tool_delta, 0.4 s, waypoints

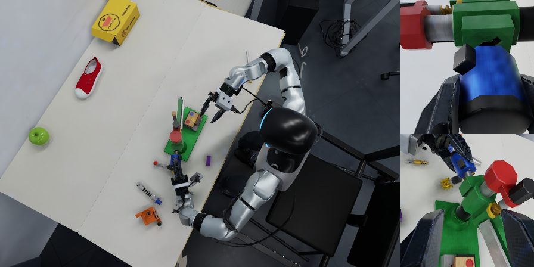R 26 902 280, -56 47 -68, -83 -37 43, 40. L -93 1028 146, -22 1 98, -2 100 -1, 38. Camera 1159, 0 97 24, 100 0 0

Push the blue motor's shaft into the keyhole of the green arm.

R500500500500500500501 L501502501500500499462
